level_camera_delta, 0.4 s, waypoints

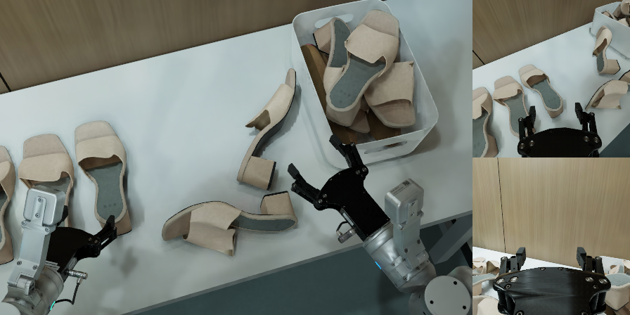R 117 801 397, -59 -7 81, 81 -4 59, 71. L -232 893 338, 20 53 82, 98 -2 -22, 70. Camera 1055, 0 89 45, 100 0 0

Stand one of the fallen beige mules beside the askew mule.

L478477480510531499501
